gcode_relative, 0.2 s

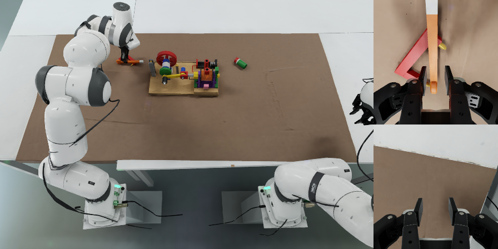R 268 -707 143, 0 -1 -100, -99 -17 0, 42. L 686 362 45, 1 21 -98, -100 4 0, 28. Camera -179 1 1049, 42 2 -91, 0 -100 -2

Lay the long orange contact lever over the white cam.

T2 G91 G1 X0.0 Y1.4 Z-6.5 A0.0 B0.0 C0.0 S28.2
